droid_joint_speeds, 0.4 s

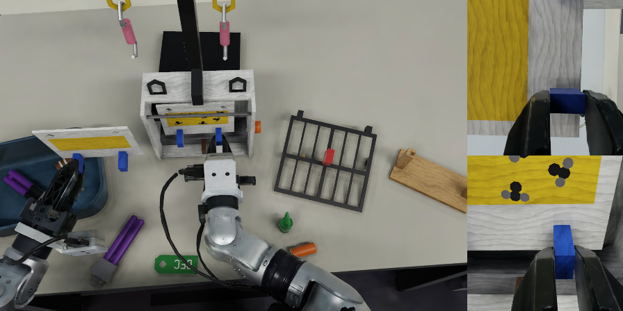R joints -39 -1 53 31 32 -11 -54, 381 9 67, 99 0 -10, 0 -100 0, 10. L joints -21 87 -57 -1 19 -7 52, 311 217 146, 90 -44 9, 10 0 -100, 18. Camera 64 3 709, 41 -2 -91, -6 -100 0

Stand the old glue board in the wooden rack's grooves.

[0.00, 0.02, -0.01, 0.04, -0.01, -0.03, 0.02, 1.00, 0.00, 0.00, 0.00, 0.00, 0.00, 0.00, 0.00, 1.00]
